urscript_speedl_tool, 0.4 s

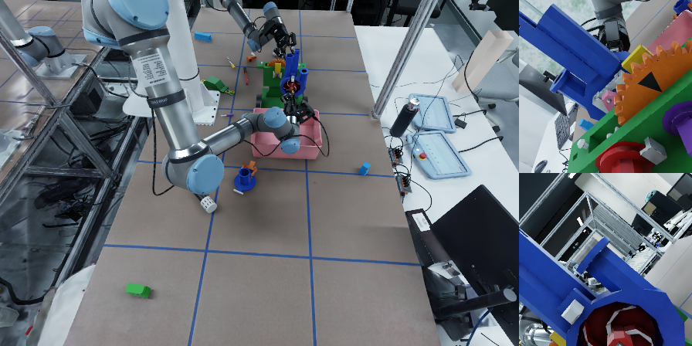R 146 804 1000, 8 -1 100, 64 77 -5, 20. L 154 778 1271, 33 34 -88, -65 76 5, 45. Camera 1012, 0 82 57, 100 0 0

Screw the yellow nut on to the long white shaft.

speedl(in_tool([0.003, -0.001, 0.004, 0.00, 0.00, 0.00]), a=5) # right
rq_move(254) # right
speedl(in_tool([0.000, 0.000, 0.000, 0.00, 0.00, 0.00]), a=5) # left
rq_move(123) # left
